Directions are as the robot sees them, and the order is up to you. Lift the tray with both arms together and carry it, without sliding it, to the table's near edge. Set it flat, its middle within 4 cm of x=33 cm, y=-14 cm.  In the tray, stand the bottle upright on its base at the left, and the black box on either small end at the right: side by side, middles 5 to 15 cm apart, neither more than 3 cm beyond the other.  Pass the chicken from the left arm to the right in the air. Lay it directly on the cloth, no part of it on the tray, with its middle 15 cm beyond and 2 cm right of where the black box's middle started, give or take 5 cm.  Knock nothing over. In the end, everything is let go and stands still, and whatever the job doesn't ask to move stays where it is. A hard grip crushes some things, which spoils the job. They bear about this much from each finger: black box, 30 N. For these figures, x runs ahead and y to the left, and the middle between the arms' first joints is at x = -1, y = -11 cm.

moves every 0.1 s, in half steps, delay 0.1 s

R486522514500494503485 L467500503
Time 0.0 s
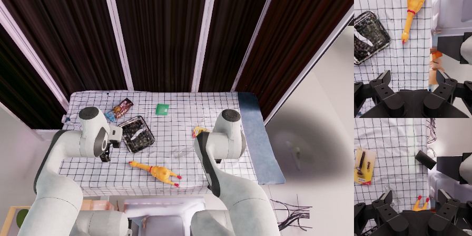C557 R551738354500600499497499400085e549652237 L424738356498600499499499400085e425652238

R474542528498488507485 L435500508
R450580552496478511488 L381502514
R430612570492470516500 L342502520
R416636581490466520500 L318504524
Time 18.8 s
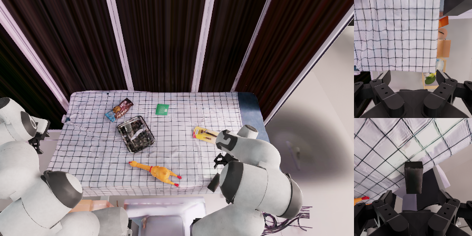C557 R570786344471588463579500439085e559645288 L341738365499600499500499400085e414644275

hold
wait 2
R492510493491500507500
R486520486483502514500
R481540476470502521500
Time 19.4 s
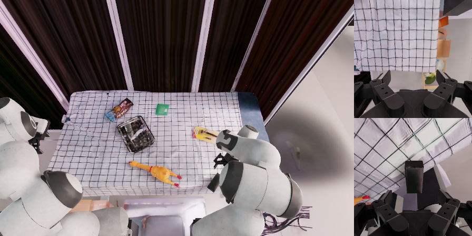C557 R569786343469587462578501438085e558646290 L341738365499600499500499400085e414644275

R483556475463500524500
R491570479468498518500
R498578484473496511500
R502576486482494506500
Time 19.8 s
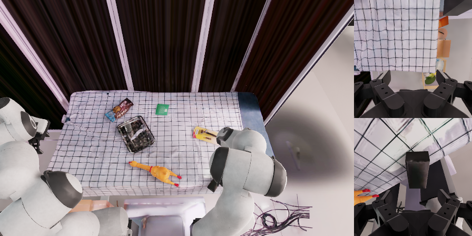C557 R564792340458577453577502436085e553650304 L341738365499600499500499400085e414644275

R500568487488496504500
R504546492492498503500
R506528498
R508514504
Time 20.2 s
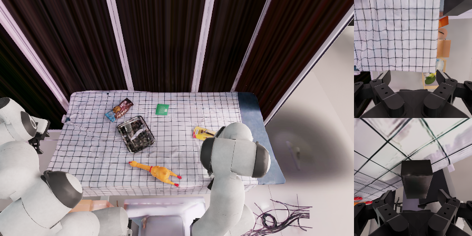C557 R563801337458573447578499437085e548656316 L341738365499600499500499400085e414644275

R507508505
R505504506
R504504502
R503504500
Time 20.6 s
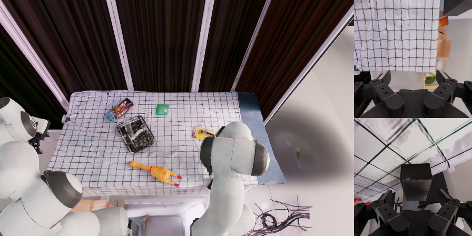C557 R564802338457573447578500437085e548657318 L341738365499600499500499400085e414644275

R502504499
hold
hold
hold
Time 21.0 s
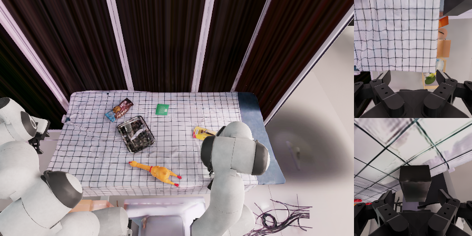C557 R564802338457573447578500437085e549657318 L341738365499600499500499400085e414644275

hold
hold
hold
R500498500502500499461
R500498500502500499461
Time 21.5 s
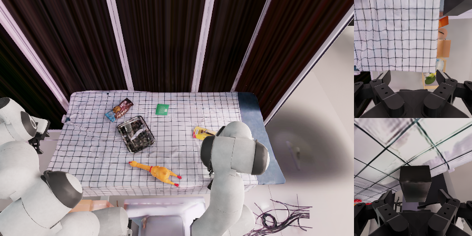C557 R564802338457573447578500437084e549657318 L341738365499600499500499400085e414644275

R500498500502500499463
R500498500502500499472
R500498500502500499480
R500498500502500499489
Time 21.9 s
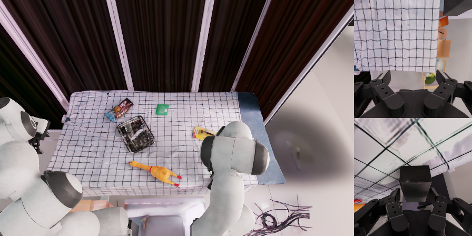C557 R564802338457573447578500437052e549657318 L341738365499600499500499400085e414644275

hold
hold
hold
hold
hold
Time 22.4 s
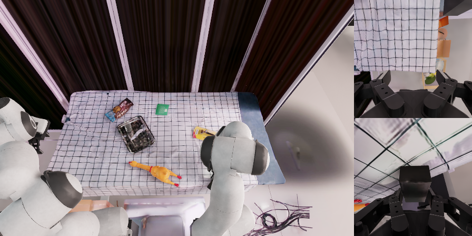C557 R564802338457573447578500437045e549657318 L341738365498600499500499400085e414644275

R498498497
R496498495
R496500495
R498468497503500495500
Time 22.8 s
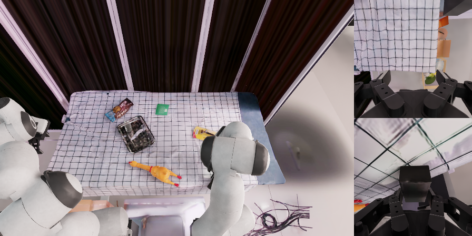C557 R564802338457574447578500437045e549656317 L341738365498600499500499400085e414644275

R500438497508500491500
R494398502515502483500
R483368508522502480500
R443366524533504474500
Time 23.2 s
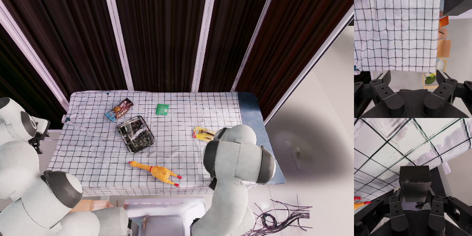C557 R566795338463577448579497439045e551652307 L341738365498600499500499400085e414644275

R404376540542506469500
R365414555545506467500
R343448562544506465500
R338476566542504462500
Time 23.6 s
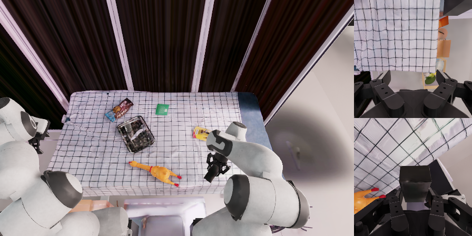C557 R553779346475590464578497437045e561644279 L341738365498600499500499400085e414644275

R342494568538504460500
R349502573538504460500
R354504579536504462500
R355506584536506462500
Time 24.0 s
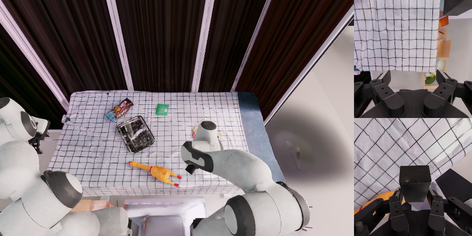C557 R527776355491599486576498435045e559644273 L341738365498600499500499400085e414644275

R355510591535506460500
R350512597535506460500
R344516602535506460500
R339518606534506463500
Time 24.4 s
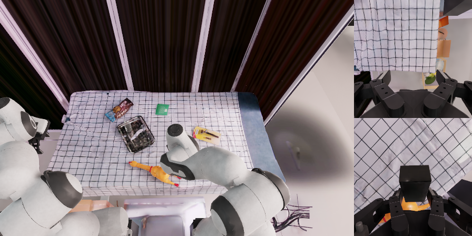C557 R504775365509599506575497434045e548644280 L341738365498600499500499400085e414644275

R336520609534508463500
R339522609535508460500
R337522610535510460500
R334520613538510460500
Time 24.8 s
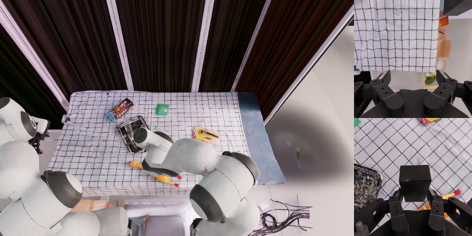C557 R481774376525593525574498433045e533648292 L341738365498600499500499400085e414644275

R333522614539510462500
R333524614540510461500
R334526613542510462500
R354548602534508468500
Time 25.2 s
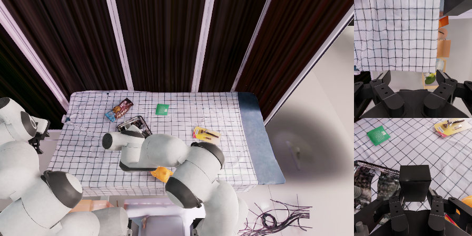C557 R457774388540581542573499432045e515658303 L341738365498600499500499400085e414644275

R373570594529508475500
R411586580519510482500
R441592567513510487500
R470568552508510491500
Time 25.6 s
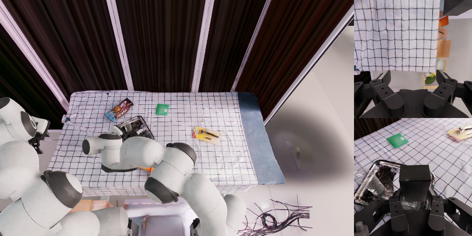C557 R439781397547572551573500432045e498674310 L341738365498600499500499400085e414644275

R487542541507508492500
R496518531507508492500
R501506524505506493500
R505504519505506493500
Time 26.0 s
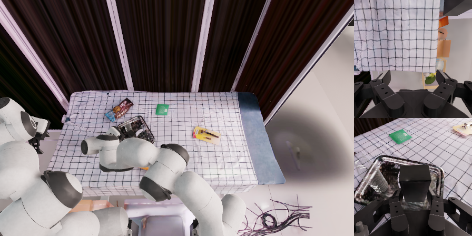C557 R435787400549571551572500431045e493683313 L341738365498600499500499400085e414644275

R506508518503506495500
R506510513503504495500
R503512510
R501508507
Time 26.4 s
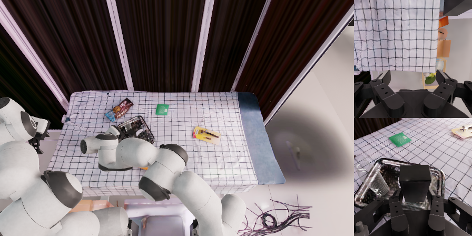C557 R436787402551568552571500430045e492684313 L341738365498600499500499400085e414644275

R500504503
hold
R502496499
R502496499
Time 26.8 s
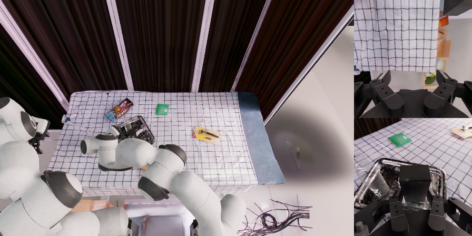C557 R436789403552568552571500429045e491686314 L341738365498600499500499400085e414644275

R503496498
R503498498
R503498498
R503498498
R503498498
R503498498
R503512498
R502528499
R502538499
R500546500
R498544501
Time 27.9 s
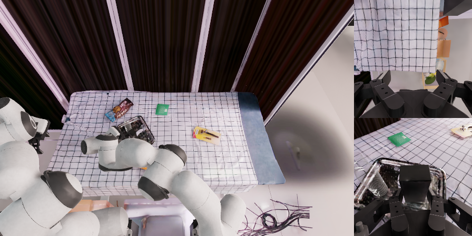C557 R436790402553568552570500429045e491687314 L341738365498600499500499400085e414644275

R495536504
R491526505
R489518506
R488516507
